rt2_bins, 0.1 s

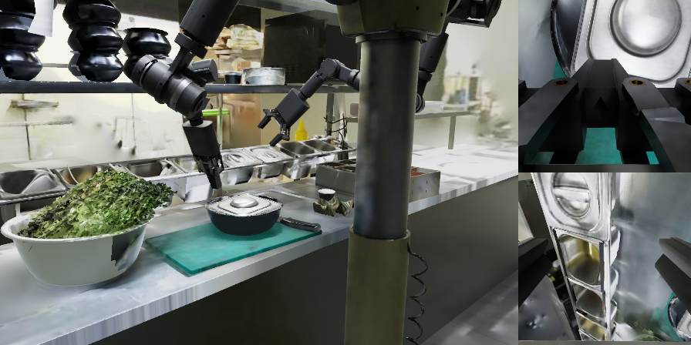R 565 -89 279, 64 27 -72, -75 1 -66, 76. L 429 230 170, 10 -36 -93, -96 -26 0, 0. Camera -590 922 444, 75 -63 -19, -65 -76 0

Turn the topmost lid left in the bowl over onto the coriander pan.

0 128 128 128 128 128 128 1 128 126 125 128 128 128 255
